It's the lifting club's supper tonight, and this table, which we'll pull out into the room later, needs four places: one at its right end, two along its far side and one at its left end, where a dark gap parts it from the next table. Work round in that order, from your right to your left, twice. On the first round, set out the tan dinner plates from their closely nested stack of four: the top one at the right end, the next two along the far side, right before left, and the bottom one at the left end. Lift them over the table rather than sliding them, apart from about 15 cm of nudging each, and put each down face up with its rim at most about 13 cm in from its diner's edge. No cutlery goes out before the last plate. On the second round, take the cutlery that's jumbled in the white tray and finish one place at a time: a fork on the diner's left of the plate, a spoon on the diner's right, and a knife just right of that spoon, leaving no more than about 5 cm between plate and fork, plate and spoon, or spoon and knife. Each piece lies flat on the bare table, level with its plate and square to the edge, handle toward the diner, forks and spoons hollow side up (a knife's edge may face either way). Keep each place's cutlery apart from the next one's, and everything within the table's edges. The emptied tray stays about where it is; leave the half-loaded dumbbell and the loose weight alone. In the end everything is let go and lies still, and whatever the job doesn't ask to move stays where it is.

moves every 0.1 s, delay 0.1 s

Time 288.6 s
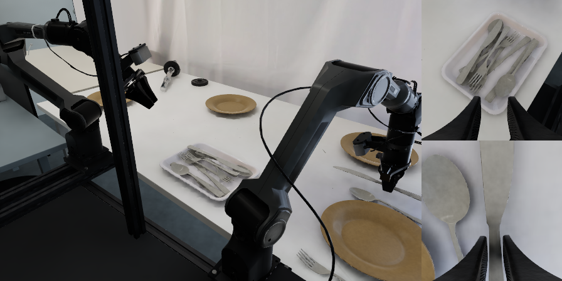C529 R609619400509599495567498574014 L454573435568573491486501401025

R513510493
R510511496
R507511498
R507512500501498498500
R507512499
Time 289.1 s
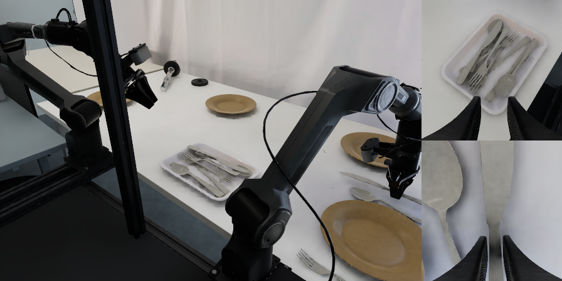C529 R613621397509599495567498574014 L454573435568573491486501401025

R506513498
R504514497
R502513498
R500510499
R499508499
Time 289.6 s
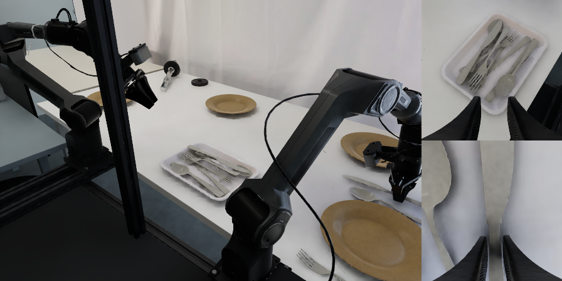C529 R615624397511599496567496574014 L454573435568573491486501401025

R499507499499499500515
R500507499499499500515
R499507499499499500509
R499507499
R498506499
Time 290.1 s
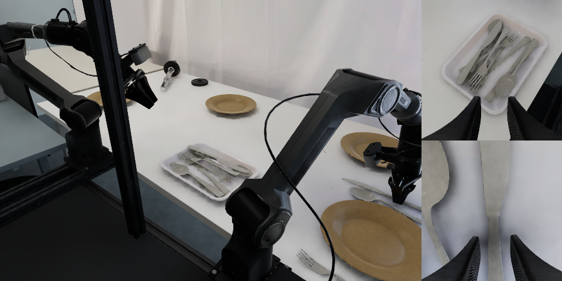C529 R615624396511599496567495574028 L454573435568573491486501401025

R498504500
R499502501
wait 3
R497485502500502500500
R495470502501503500500
R484466507502511500500
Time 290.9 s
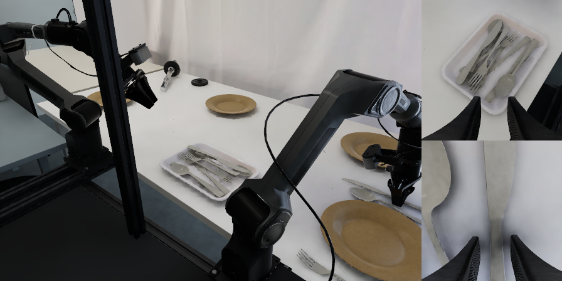C529 R615625396511599495567496575029 L454573435568573491486501401025

R474465512504519500500
R466473515505524501500
R461481515505526502500
R460486515505526503500
R460488515505526503500
